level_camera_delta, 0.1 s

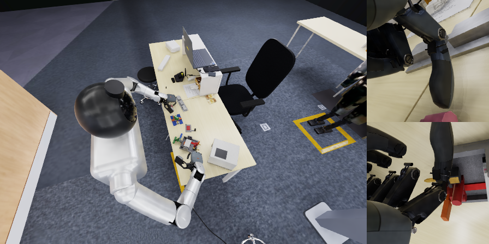R 34 1010 334, -34 94 2, 6 0 100, 38, tips 22 90 51, 6 152 133, -22 87 78, -43 102 82, -63 120 75. L -109 1069 909, -5 99 15, -93 0 -36, 22, tips 20 -60 63, 14 -132 135, -18 -101 59, -38 -117 63, -56 -130 67. Camera 1081, 0 83 56, 100 0 0

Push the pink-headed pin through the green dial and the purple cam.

R500500500500500500501t500500500i500500500l500500500 L499501498500500500507t500500501i500501500
